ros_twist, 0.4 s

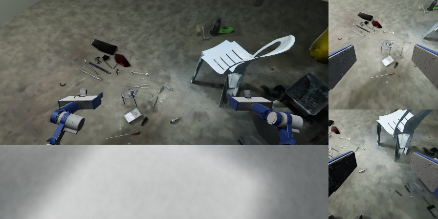R 568 -395 771, 73 -1 -68, -1 -100 1, 86. L 575 389 775, 74 1 -67, 2 -100 0, 86. Base. Camera 115 0 1491, 46 0 -89, 0 -100 0

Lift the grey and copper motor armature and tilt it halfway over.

right_twist: {linear: {x: 0.000, y: 0.000, z: 0.000}, angular: {x: 0.00, y: 0.00, z: 0.00}}
right_gripper: {position: 0.086}
left_twist: {linear: {x: 0.000, y: 0.000, z: 0.000}, angular: {x: 0.00, y: 0.00, z: 0.00}}
left_gripper: {position: 0.086}
cmd_vel: {linear: {x: 0.050, y: -0.001}, angular: {z: 0.019}}
